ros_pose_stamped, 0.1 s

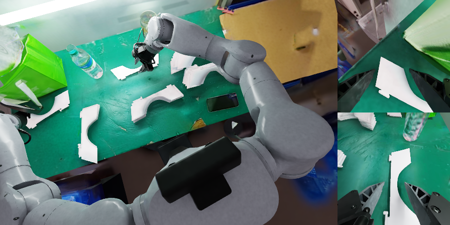R 500 -13 31, 6 57 -82, 100 -10 0, 47. L 513 554 18, 37 20 -91, 54 -84 3, 78. Camera 113 19 796, 15 -8 -98, -46 -89 0
right_pose: {position: {x: 0.4995, y: -0.0130, z: 0.0310}, orientation: {x: -0.705, y: -0.642, z: -0.224, w: 0.201}}
right_gripper: {position: 0.0470}
left_pose: {position: {x: 0.5126, y: 0.5535, z: 0.0177}, orientation: {x: -0.937, y: -0.277, z: -0.210, w: 0.044}}
left_gripper: {position: 0.0784}

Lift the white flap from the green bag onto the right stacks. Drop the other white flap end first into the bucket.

right_pose: {position: {x: 0.4981, y: -0.0085, z: 0.0166}, orientation: {x: -0.706, y: -0.642, z: -0.222, w: 0.202}}
right_gripper: {position: 0.0461}
left_pose: {position: {x: 0.5076, y: 0.5516, z: 0.0138}, orientation: {x: -0.939, y: -0.270, z: -0.208, w: 0.053}}
